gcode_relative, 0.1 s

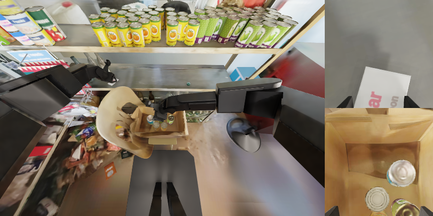R 464 73 -276, 5 57 -82, 100 -8 1, 66. L 741 400 -256, 47 -13 -87, -28 -96 0, 41. Base. Camera 217 25 244, 49 0 -87, 1 -100 1

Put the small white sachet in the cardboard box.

T1 G91 G1 X0.0 Y0.0 Z0.0 A0.0 B0.0 C0.0 S66.4
T2 G91 G1 X0.0 Y0.0 Z0.0 A0.0 B0.0 C0.0 S35.5
